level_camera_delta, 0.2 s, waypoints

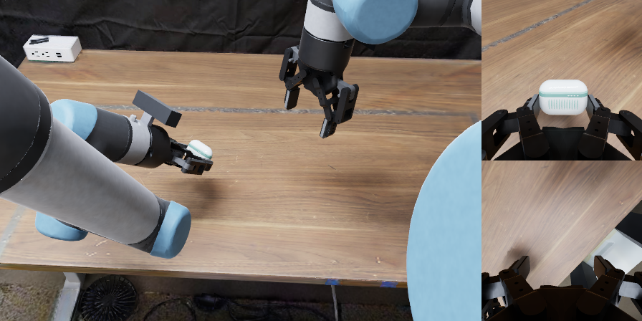R 111 466 542, -10 99 -7, 58 0 -81, 79. L -90 600 581, 54 70 46, 71 -9 -70, 57. Camera 723, 0 72 69, 100 0 0

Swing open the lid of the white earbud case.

R457521525498505502499 L574476487523513480460
